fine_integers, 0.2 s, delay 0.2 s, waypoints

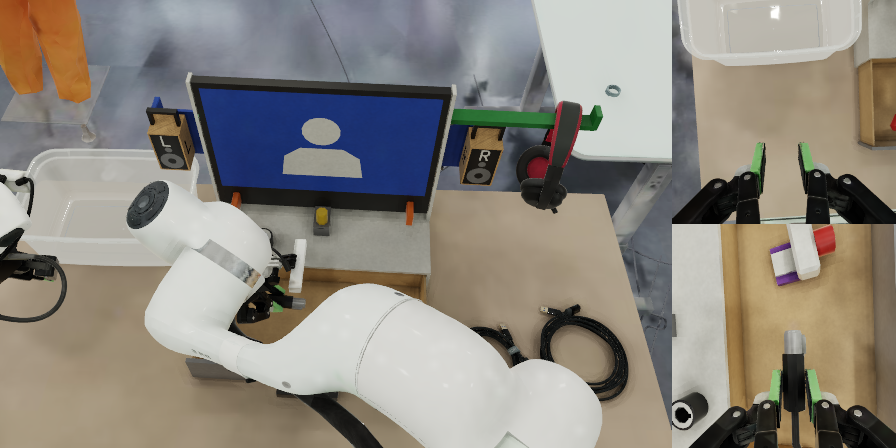R 504 64 110, 14 -37 -92, -98 6 -17, 21. L 455 390 261, 39 -1 -92, -4 -100 -1, 31. Camera 24 -54 1009, 58 2 -82, 3 -100 0
50400,6393,10952,19788,-21644,5610,2066,45461,39040,26125,30777,-565,6274,3083

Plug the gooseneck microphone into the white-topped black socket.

51346,6412,14481,21306,-23857,3031,0,45462,39082,26130,30788,-551,6253,3031
